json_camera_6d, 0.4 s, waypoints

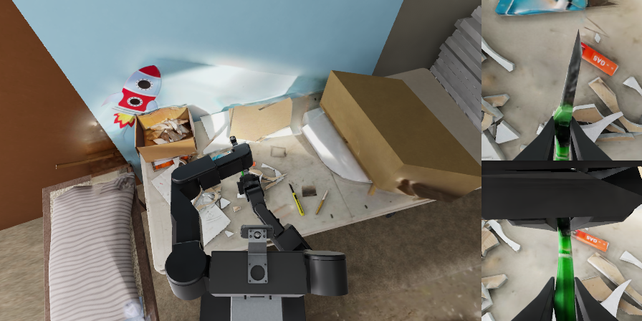R 16 76 1356, -24 -41 88, 95 -29 13, 18. L -6 14 1376, -4 33 94, 93 -33 16, 13. Camera 1355, -2 -48 -88
{"right": {"position": [0.016, 0.076, 1.356], "rotation": [-0.200, -0.868, -0.455, 0.949, -0.287, 0.131], "gripper": 0.018}, "left": {"position": [-0.006, 0.014, 1.376], "rotation": [-0.360, -0.887, 0.289, 0.932, -0.327, 0.157], "gripper": 0.013}}

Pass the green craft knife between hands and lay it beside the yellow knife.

{"right": {"position": [0.016, 0.076, 1.356], "rotation": [-0.201, -0.871, -0.449, 0.949, -0.286, 0.130], "gripper": 0.007}, "left": {"position": [-0.007, 0.014, 1.376], "rotation": [-0.357, -0.888, 0.290, 0.933, -0.324, 0.156], "gripper": 0.040}}
